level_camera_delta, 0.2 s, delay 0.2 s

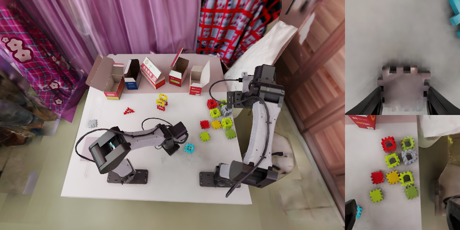R 290 650 408, 1 90 44, 100 0 -2, 98. L -9 930 296, 11 99 9, 66 0 -76, 50. Camera 944, 0 88 47, 100 0 0

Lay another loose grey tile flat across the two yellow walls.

R500500500 L496449532503494497497
